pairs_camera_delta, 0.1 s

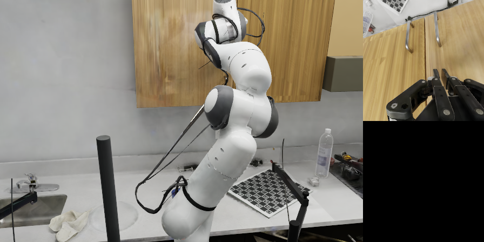R 206 -281 1429, 17 44 88, -97 -6 22, 12. Camera 907, 0 -95 -32

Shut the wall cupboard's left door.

position x=-9 y=-28 z=-70 rotation rx=-1.0 ry=+0.4 rz=+0.5 grip=+41
